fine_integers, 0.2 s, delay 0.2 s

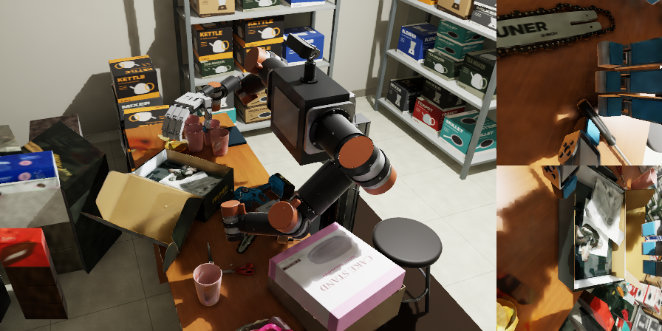R 393 -313 251, 5 15 -99, -98 -17 -7, 126, tips -101 -37 149, -153 -186 136, -124 -204 134, -97 -224 130. L 181 225 9, 8 -4 -100, -55 -83 -1, 8, tips -99 74 130, -85 93 120, -56 101 110, -30 115 103. Camera 786 1472 1305, -28 -78 -56, -94 34 0
39276,-31256,25085,-22928,19273,871,12607,-10143,-3726,14869,-15275,-18608,13600,-12433,-20446,13357,-9657,-22383,13030,18100,22475,865,29905,-9001,1359,821,-9907,7379,12994,-8533,9303,11958,-5572,10104,11006,-3003,11512,10258

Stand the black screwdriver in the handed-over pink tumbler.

39276,-31266,25087,-22933,19288,843,12822,-10162,-3714,14872,-15234,-18555,13626,-12385,-20378,13390,-9660,-22388,13027,15009,22718,959,28571,-12405,1316,793,-9912,7368,13001,-8569,9362,12017,-5569,10098,10999,-3000,11504,10247
